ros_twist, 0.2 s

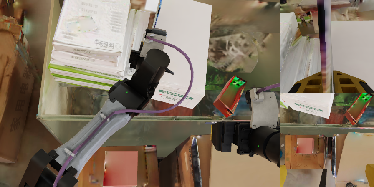R 280 -302 305, 46 2 -89, 1 -100 -2, 93. L 566 -132 203, 92 -21 -32, -22 -97 -2, 4. Camera 148 -8 856, 37 -12 -92, -5 -99 11

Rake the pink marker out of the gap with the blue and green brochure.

right_twist: {linear: {x: 0.000, y: 0.000, z: 0.000}, angular: {x: 0.00, y: 0.00, z: 0.00}}
right_gripper: {position: 0.093}
left_twist: {linear: {x: -0.058, y: 0.022, z: -0.004}, angular: {x: 0.06, y: 0.17, z: 0.02}}
left_gripper: {position: 0.000}
